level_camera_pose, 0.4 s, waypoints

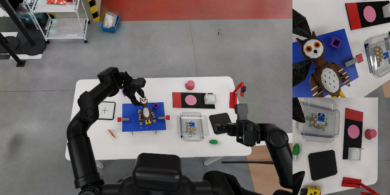R 431 1017 356, -1 87 48, 100 0 3, 95. L -21 1119 544, 48 86 -16, -29 -2 -96, 48. Camera 1280, 0 89 45, 100 -1 0
R608754339499587548600500503095 L495780386548586484471498404048

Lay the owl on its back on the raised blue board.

R608754339499588548600500503095 L494783384546586478461497408003
